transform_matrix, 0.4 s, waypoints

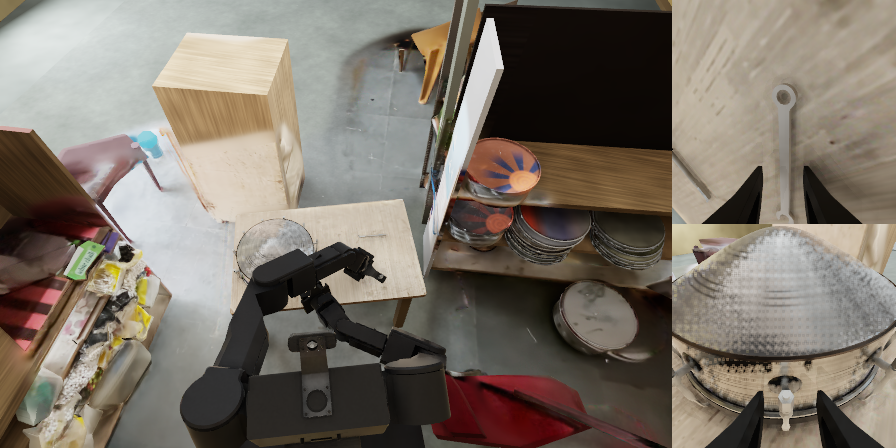R 445 40 64, 82 51 -26, 53 -85 1, 35. L 508 -176 19, 31 -27 -91, -68 61 -42, 28. Camera -161 -36 1281, 57 -4 -82, -10 -100 -2
right matrix: 0.213 0.530 0.821 0.445 0.148 -0.848 0.509 0.040 0.966 0.012 -0.259 0.064; gripper: 0.035
left matrix: -0.666 -0.677 0.312 0.508 -0.746 0.607 -0.275 -0.176 -0.004 -0.416 -0.909 0.019; gripper: 0.028

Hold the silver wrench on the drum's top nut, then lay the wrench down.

right matrix: 0.220 0.533 0.817 0.425 0.144 -0.846 0.514 0.031 0.965 0.005 -0.263 0.072; gripper: 0.036
left matrix: -0.666 -0.677 0.312 0.498 -0.746 0.607 -0.275 -0.168 -0.003 -0.416 -0.909 0.049
